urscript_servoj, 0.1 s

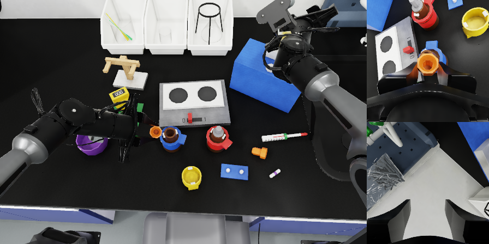R joints 20 106 -85 -79 40 44, 530 -252 264, 89 -35 -30, 4 69 -72, 56. L joints -12 80 -48 -46 48 -59, 272 121 136, 26 -61 -75, -89 14 -43, 30. Camera -9 4 697, 48 6 -87, 4 -100 -4
servoj([0.3505, 1.8432, -1.4811, -1.3868, 0.6962, 0.7624]) # right
rq_move(88) # right
servoj([-0.2156, 1.3958, -0.8437, -0.7989, 0.8351, -1.0252]) # left
rq_move(167) # left

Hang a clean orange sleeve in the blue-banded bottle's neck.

rq_move(89) # right
servoj([-0.2468, 1.4278, -0.8846, -0.8579, 0.7839, -1.3708]) # left
rq_move(255) # left
